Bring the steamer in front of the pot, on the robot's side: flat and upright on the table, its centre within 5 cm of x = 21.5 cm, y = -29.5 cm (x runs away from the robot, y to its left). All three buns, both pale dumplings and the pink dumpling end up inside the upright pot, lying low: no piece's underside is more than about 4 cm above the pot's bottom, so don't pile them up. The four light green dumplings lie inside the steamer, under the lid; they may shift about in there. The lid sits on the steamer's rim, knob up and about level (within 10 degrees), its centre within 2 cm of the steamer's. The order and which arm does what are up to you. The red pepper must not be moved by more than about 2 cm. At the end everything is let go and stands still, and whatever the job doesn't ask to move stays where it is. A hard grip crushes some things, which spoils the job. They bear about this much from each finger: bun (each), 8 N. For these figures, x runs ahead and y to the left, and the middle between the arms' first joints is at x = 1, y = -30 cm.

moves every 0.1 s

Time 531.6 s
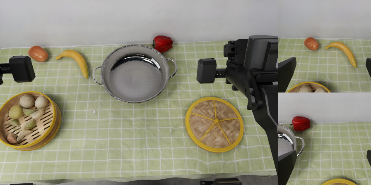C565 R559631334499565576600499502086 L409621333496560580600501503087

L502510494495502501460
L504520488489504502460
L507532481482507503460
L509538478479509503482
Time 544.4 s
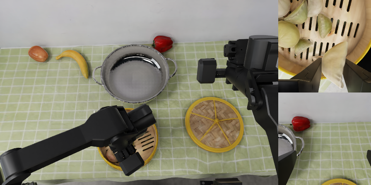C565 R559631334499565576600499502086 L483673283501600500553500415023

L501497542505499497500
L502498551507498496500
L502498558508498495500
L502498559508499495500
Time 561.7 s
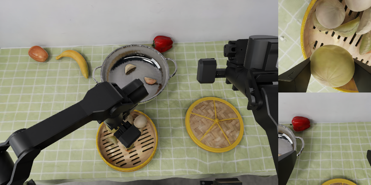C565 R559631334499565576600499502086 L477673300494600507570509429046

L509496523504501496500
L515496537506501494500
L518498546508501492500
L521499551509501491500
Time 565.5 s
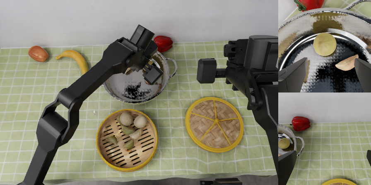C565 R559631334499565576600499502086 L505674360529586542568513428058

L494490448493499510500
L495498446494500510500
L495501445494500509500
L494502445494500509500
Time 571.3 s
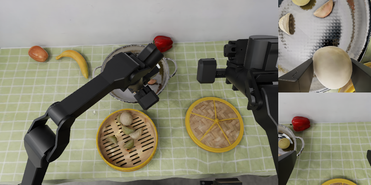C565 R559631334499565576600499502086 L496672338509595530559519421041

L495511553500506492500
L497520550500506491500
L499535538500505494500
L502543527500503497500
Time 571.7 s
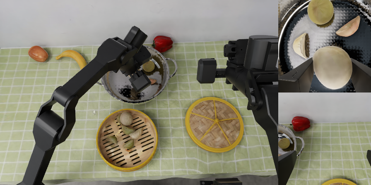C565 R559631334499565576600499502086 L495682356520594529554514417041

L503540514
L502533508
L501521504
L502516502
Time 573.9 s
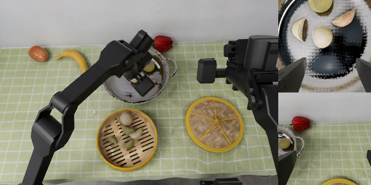C565 R559631334499565576600499502086 L493673345508595530569516429061

L494494442498477508500
L494502441498478508500
L495504440498480508500
L495506448498482507500
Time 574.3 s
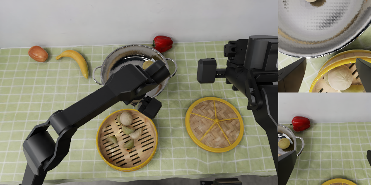C565 R559631334499565576600499502086 L491673321489596527584524451061

L496508454499484506500
L497507466499488504500
L498506474499491503500
L499504487500495502500
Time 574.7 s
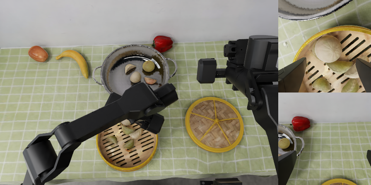C565 R559631334499565576600499502086 L490676308479595523589528464061

L500501495
hold
hold
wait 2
L497509503499498500500
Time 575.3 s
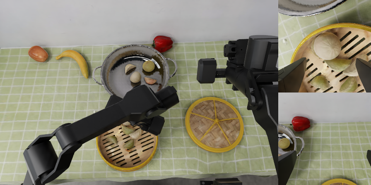C565 R559631334499565576600499502086 L490676308478595523589529466061

L494517505499496500500
L492525507
L493529507
L495524505
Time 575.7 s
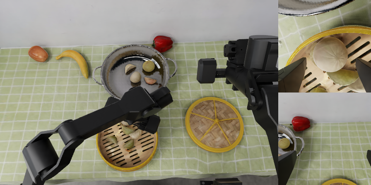C565 R559631334499565576600499502086 L487685310478595522591529469061

L497517504
L498512503
L498511502
L498507502500500500495
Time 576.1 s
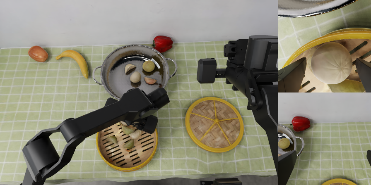C565 R559631334499565576600499502086 L486690312478595522591528469059

L500503501500500500495
L500501500500500500495
L501500500500500500495
L500500500500500500495
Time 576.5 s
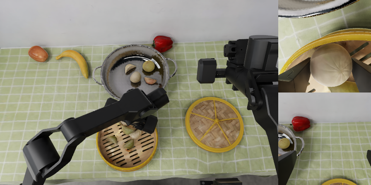C565 R559631334499565576600499502086 L486690312478595522591528469048

L500500500500500500496
hold
hold
hold
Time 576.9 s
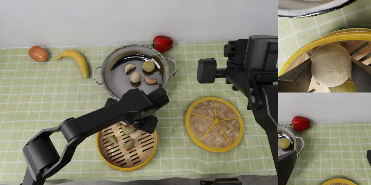C565 R559631334499565576600499502086 L486690312478595522591528469043

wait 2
L502490498
L503480496
L506470493
L507465492
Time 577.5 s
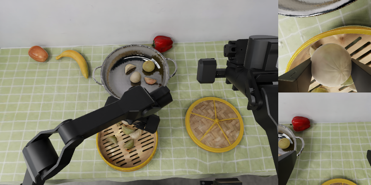C565 R559631334499565576600499502086 L487682310478595522590529468043

L506466492
L505470494
L502484497
L501495500
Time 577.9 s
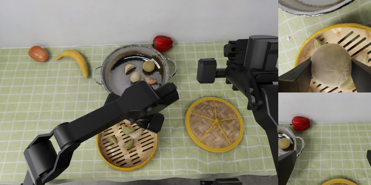C565 R559631334499565576600499502086 L489673308478595522590529468043

hold
hold
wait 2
L498498511499501497500
L497496522499501495500
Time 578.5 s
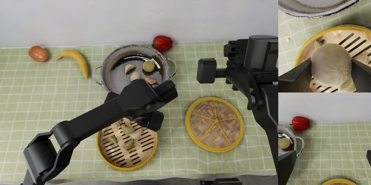C565 R559631334499565576600499502086 L489672311480596521591526468043

L495497536498502492500
L495498543497503491500
L494502549495504489500
L494503550495504487500
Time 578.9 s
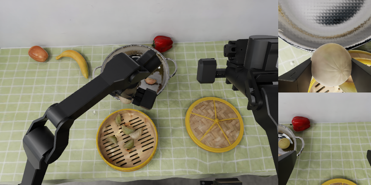C565 R559631334499565576600499502086 L486672328494598517592512463043

L496515547495504486500
L498525544495504486500
L501535531497503492500
L502540521499501497500
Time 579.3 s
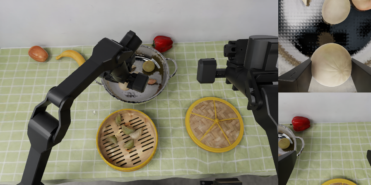C565 R559631334499565576600499502086 L485683344510599511591496459043

L503535511
L503529505
L502520502
L502516501
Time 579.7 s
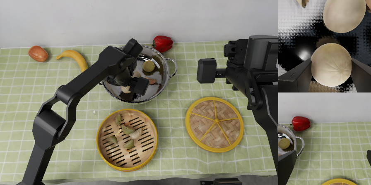C565 R559631334499565576600499502086 L486694346509599511591496460043

L501508500500500500516
L500502500500500500516
L500500500500500500506
hold
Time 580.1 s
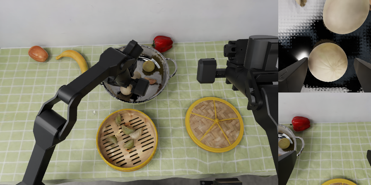C565 R559631334499565576600499502086 L486696346509599511591496460057

hold
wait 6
L499487499
L498475497
L499460491500504500500
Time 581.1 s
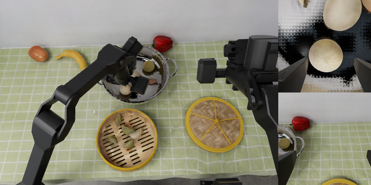C565 R559631334499565576600499502086 L486689345509599511591496459057

L499453484500507501500
L503459471499517503495
L505468462498525504495
L510483453497530505495
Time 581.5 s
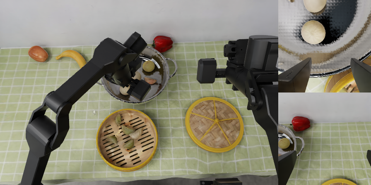C565 R559631334499565576600499502086 L487674333508599508578499437051

L512493449497530505495
L514501445498529505495
L514504443498529505500
L512506450498525504496
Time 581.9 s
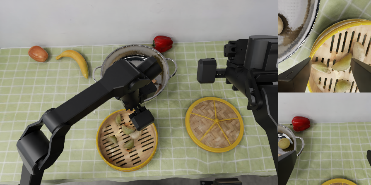C565 R559631334499565576600499502086 L493673311503600501546500411045

L511507456498522503495
L508507468499516502500
L506507476499513502500
L503503488499507501500
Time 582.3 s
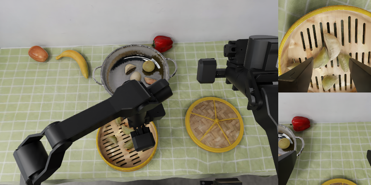C565 R559631334499565576600499502086 L496676298501600499526499404044

L501501496
hold
hold
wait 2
L502510499500499500500
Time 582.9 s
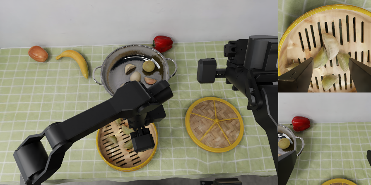C565 R559631334499565576600499502086 L496676298501600499525499403044

L505520499501498500500
L505530499
L504535499
L501530500
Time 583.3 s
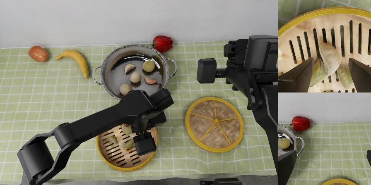C565 R559631334499565576600499502086 L498688297501600499527499404044

L501523500
L500515500
L500513500
L500507500499500501495
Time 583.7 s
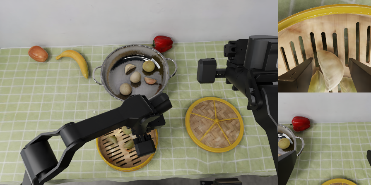C565 R559631334499565576600499502086 L498694298501600499527499404041

L501502500500500500495
L500500500500500500495
L499500500500500500495
L500500500500500500495
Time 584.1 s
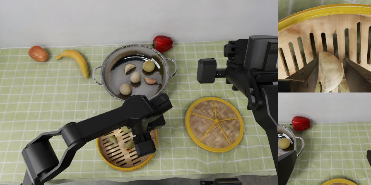C565 R559631334499565576600499502086 L498694297500600499527499404030

L500500500500500500495
L500500500500500500495
L500500500500500500495
L500500500500500500495
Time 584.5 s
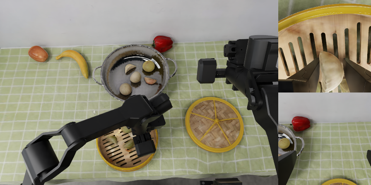C565 R559631334499565576600499502086 L498694297500600499527499404027

L500500500500500500495
L500488500500500500508
L500477500
L500464500
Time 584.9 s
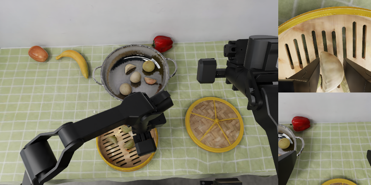C565 R559631334499565576600499502086 L498688298500600499527499404027

L500457500
L499460499
L499465499
L500482500
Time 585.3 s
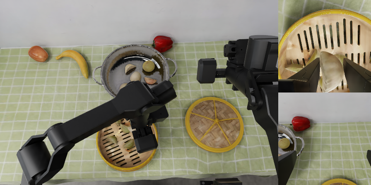C565 R559631334499565576600499502086 L498673297500600499527499404027

L500494500
hold
hold
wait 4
L501499511500496498500
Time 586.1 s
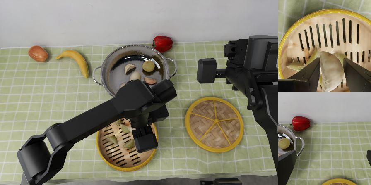C565 R559631334499565576600499502086 L498673298500600499528499404027

L501496524501492496500
L502496538501487494500
L503497546501485493500
L503498551501483492500
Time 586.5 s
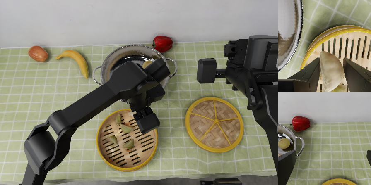C565 R559631334499565576600499502086 L499672314508600502544498410027

L502499554502482492500
L503503554503480490500
L503508553503479488500
L505521547502480490500
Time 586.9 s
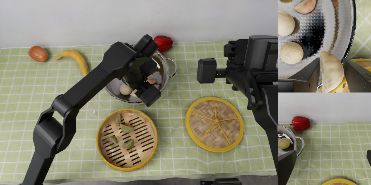C565 R559631334499565576600499502086 L500674335521597509567493426027

L505532541500482492500
L505541526499490497500
L505544515499497500500
L504536507
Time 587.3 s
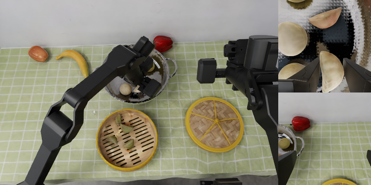C565 R559631334499565576600499502086 L501690345523597511575489435027

L503528504
L502519502
L502515502
L501507501500500500514
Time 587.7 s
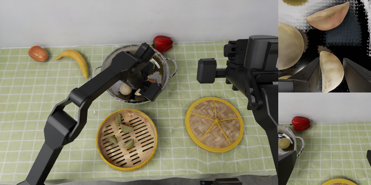C565 R559631334499565576600499502086 L502698345523597511575489435030

L500503500500500500514
L500500500500500500508
hold
hold
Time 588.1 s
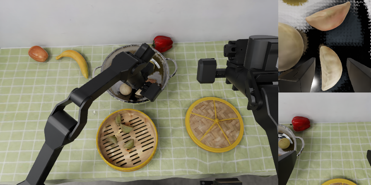C565 R559631334499565576600499502086 L502698345523597511575489435039

hold
hold
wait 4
R503511493494501500460 L499488499
R506522485488502501460 L498476498
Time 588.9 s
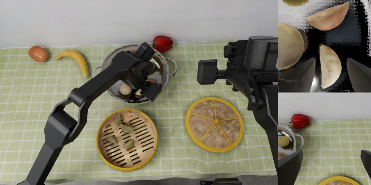C565 R560633333499569573600500501060 L502696345523597511575489435039

R510535476480503502462 L498460497502500498500
R511542471475504502483 L497450496503500497500
R513547467473505502505 L493445495505495497500
R513548465472505502500 L490445495506491497500
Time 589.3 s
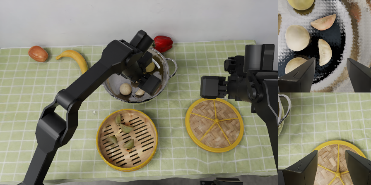C565 R565649320501589546600502495033 L500676344526595517577490437039

R513551467471505502500 L476455491504489500500
R512551468471505502500 L462465487500488504500
R509547476474504502500 L451479484500489504500
R506543483477503502500 L447486484502489501500
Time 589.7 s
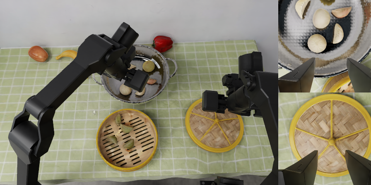C565 R569668309500600509599501488033 L484663339519596522587494450039

R503534492486502501500 L446492484504490500500
R502527496493501500500 L446491484504490500500
R501513499 L446490484504490500500
R500504500 L447489484504490500500
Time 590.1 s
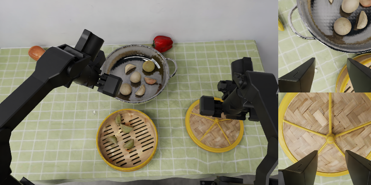C565 R570677307500600499599500487033 L463658332516594530593496462039

L446490484504490500500
L446490484504490500500
L446490484504490500500
L447489484504490500500
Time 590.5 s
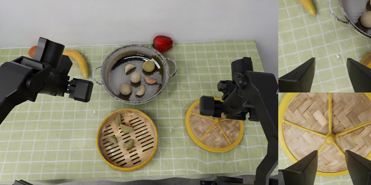C565 R570677307500600499599500487033 L441654326511592538597498476039

L452490485504491500500
L457491486503492500500
L466494489502494500500
L472494491502495500500
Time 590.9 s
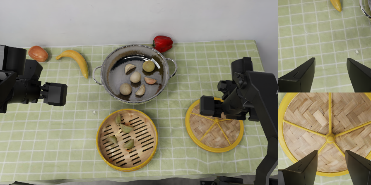C565 R570677307500600499599500487033 L424650321507590542599499487039

L486497495
L496499498
hold
hold
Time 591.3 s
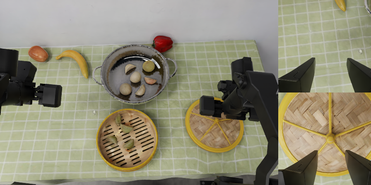C565 R570677307500600499599500487033 L422650320506590543599499488039

hold
R501512502
R501525503
R500529503
R500526501
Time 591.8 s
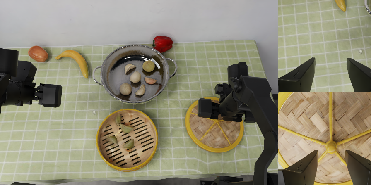C565 R570686308500600500599500487033 L422650320506590543599499488039

R500519500
R500514500
R500507500500500500467
R500503499499500500467
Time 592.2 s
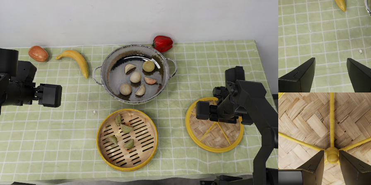C565 R570690308500600500599500487015 L422650320506590543599499488039

R500500499499500500482
R500500499500500500489
R500500500500500500489
R500500500500500500489
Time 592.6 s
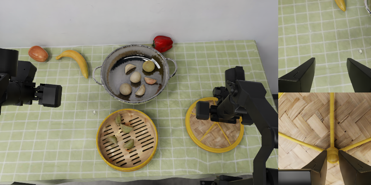C565 R570690308500600499599500487011 L422650320506590543599499488039

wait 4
R499488499
R499475499
R489465498500494500490
R478463496500488500490
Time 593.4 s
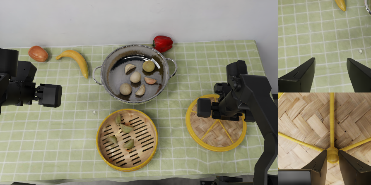C565 R567680308500600499600500492011 L422650320506590543599499488039

R467462494500483500490
R463461493500481500490
R455471492500480500490
R450481491500480500490
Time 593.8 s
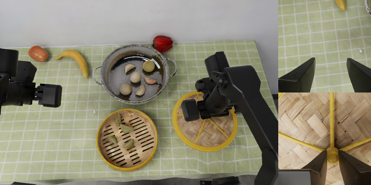C565 R551667305500600499598500519011 L422650320506590543599499488039

R446492490500480500490
R445497491501480500490
R444500491500480500490
R444499491500481501490
